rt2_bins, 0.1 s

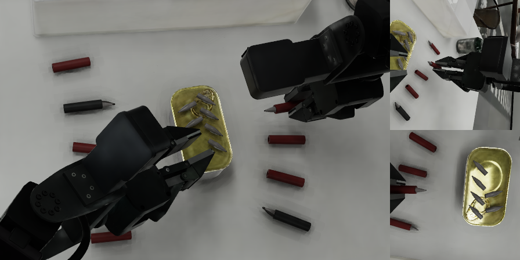R 494 -118 54, 6 12 -99, 98 19 8, 11. L 423 26 100, 44 -79 -43, -87 -49 0, 18. Camera 179 175 856, 33 -19 -93, -8 -98 17

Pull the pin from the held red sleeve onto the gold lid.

0 122 136 133 139 130 141 255 130 120 130 128 128 128 210
